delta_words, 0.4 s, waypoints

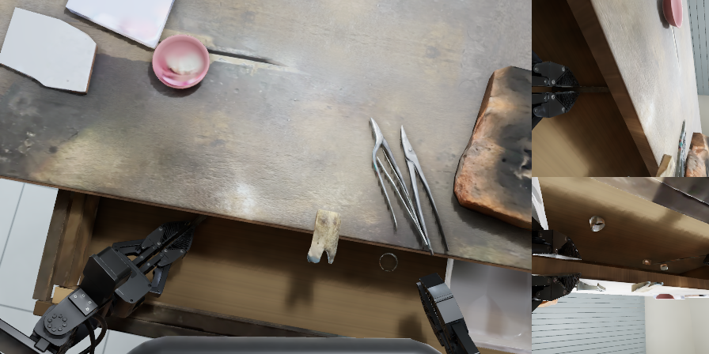R 232 831 16, -30 26 92, -8 -97 25, 20. L -128 903 101, 58 55 60, 71 1 -70, 6. Camera 821, 0 98 20, 100 0 0

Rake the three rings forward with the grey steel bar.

R right 0 tipaway 0 close 1 L left 3 down 8 away 35 tipaway 1 ccw 4 tipright 1 close 6
